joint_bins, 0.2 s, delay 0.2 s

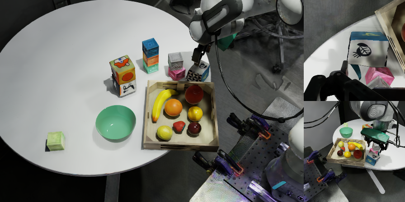R joints -19 21 -2 -128 3 149 -31, 511 -199 139, 0 1 -100, -14 99 1, 87. Camera 85 590 1110, 37 -42 -83, -75 -66 0

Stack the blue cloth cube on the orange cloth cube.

129 128 127 128 128 128 128 254
